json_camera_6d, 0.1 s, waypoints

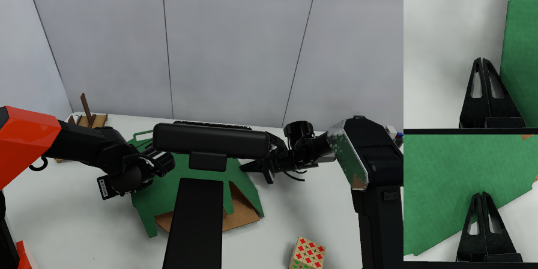R 130 100 784, -88 21 42, 21 -62 76, 0. L -194 126 670, -30 24 92, 89 -27 36, 0. Camera 593, 0 -78 -63
{"right": {"position": [0.130, 0.100, 0.784], "rotation": [-0.420, -0.759, -0.497, 0.213, -0.615, 0.759], "gripper": 0.000}, "left": {"position": [-0.194, 0.126, 0.670], "rotation": [-0.336, -0.932, 0.134, 0.894, -0.271, 0.356], "gripper": 0.000}}

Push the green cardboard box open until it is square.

{"right": {"position": [0.126, 0.105, 0.784], "rotation": [-0.424, -0.761, -0.491, 0.208, -0.609, 0.765], "gripper": 0.000}, "left": {"position": [-0.178, 0.112, 0.667], "rotation": [-0.339, -0.931, 0.131, 0.896, -0.277, 0.347], "gripper": 0.000}}
